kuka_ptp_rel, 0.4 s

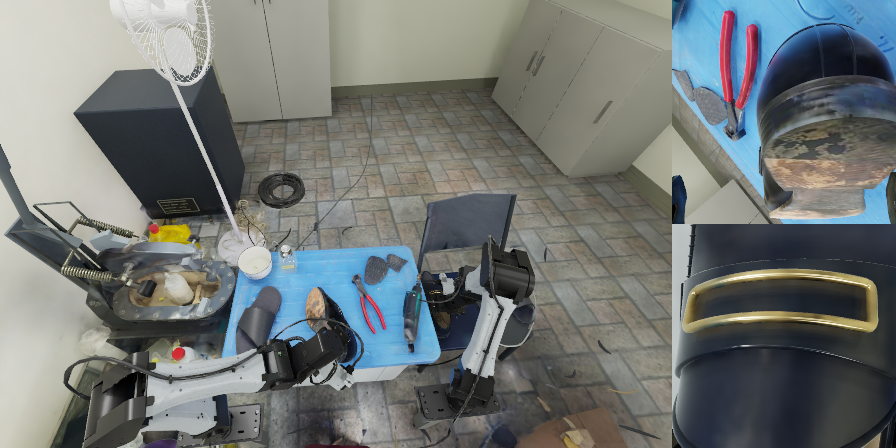R joints -24 131 51 -3 -16 -20, 315 -401 52, 22 20 -95, -3 -98 -22, 81. L joints -75 76 42 -19 -22 78, 150 6 307, 51 -44 -74, -38 65 -66, 97. Camera -110 9 1090, 65 -4 -76, -9 -100 -2

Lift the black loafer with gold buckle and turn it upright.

R: GRIP(39.4)
L: PTP_REL {A1 -0.21, A2 9.06, A3 -0.83, A4 5.91, A5 -0.14, A6 -0.53}
L: GRIP(98.1)
